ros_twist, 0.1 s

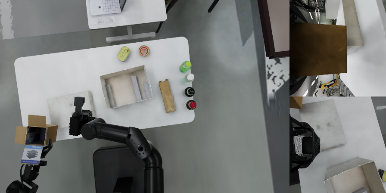R 478 104 206, 25 6 -97, -18 -98 -11, 52. L 374 374 183, 94 -19 -27, 20 98 1, 104. Camera 470 -233 1366, 6 -2 -100, -11 -99 1

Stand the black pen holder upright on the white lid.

right_twist: {linear: {x: 0.011, y: 0.028, z: -0.092}, angular: {x: 0.00, y: 0.00, z: 0.00}}
right_gripper: {position: 0.062}
left_twist: {linear: {x: 0.103, y: 0.094, z: -0.004}, angular: {x: -0.03, y: -0.02, z: 0.31}}
left_gripper: {position: 0.063}
